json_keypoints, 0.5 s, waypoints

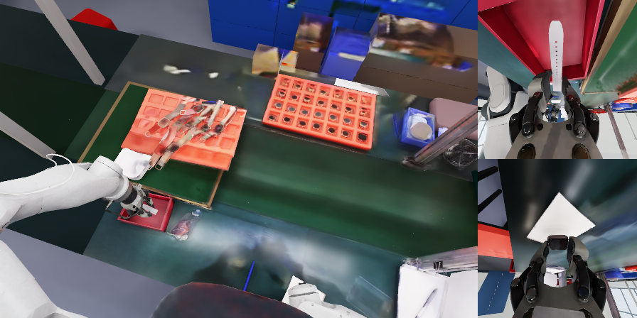R 221 -214 39, 11 -19 -98, 89 45 1, 36. L 338 384 82, -4 -30 -95, 99 -15 1, 16. Camera 196 6 1010, 41 12 -90, 29 -96 0
{"right": {"points": [207.6, -191.0, 155.7, 195.6, -226.5, 38.3, 245.6, -201.2, 38.9]}, "left": {"points": [343.1, 420.4, 196.3, 356.2, 381.7, 82.0, 320.4, 387.3, 81.8]}}

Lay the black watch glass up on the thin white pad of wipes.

{"right": {"points": [208.8, -190.0, 149.8, 213.8, -220.5, 33.4, 231.7, -211.4, 33.5]}, "left": {"points": [343.0, 420.2, 193.1, 348.3, 385.2, 78.0, 328.5, 388.1, 77.9]}}
